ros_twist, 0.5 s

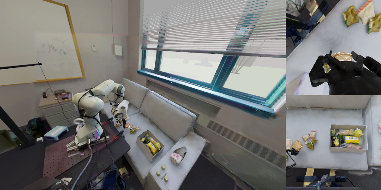R 401 157 56, 3 -3 -100, 68 73 0, 77. Camera -73 -677 1075, 62 64 -45, 74 -67 6

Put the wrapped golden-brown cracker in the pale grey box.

twist: {linear: {x: 0.002, y: -0.006, z: 0.057}, angular: {x: 0.00, y: 0.00, z: 0.00}}
gripper: {position: 0.076}
